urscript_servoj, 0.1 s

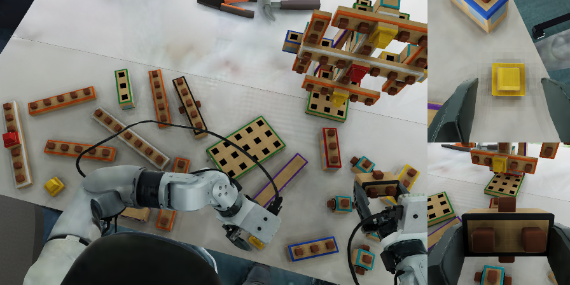R joints 26 -106 22 -14 96 -42 11, 295 -279 143, 90 29 -31, 30 -95 0, 63. L joints -65 22 -66 -11 -23 49 -48, 176 -100 31, -26 -59 -76, -92 39 1, 56. Camera 90 -33 687, 37 9 -92, 24 -97 0
servoj([0.4459, -1.8484, 0.3799, -0.2380, 1.6742, -0.7254, 0.1987]) # right
rq_move(59) # right
servoj([-1.1368, 0.3788, -1.1536, -0.1852, -0.4079, 0.8620, -0.8369]) # left
rq_move(83) # left

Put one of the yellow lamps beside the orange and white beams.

rq_move(185) # right
servoj([-1.1174, 0.3547, -1.1762, -0.1550, -0.3900, 0.8469, -0.8181]) # left
rq_move(82) # left
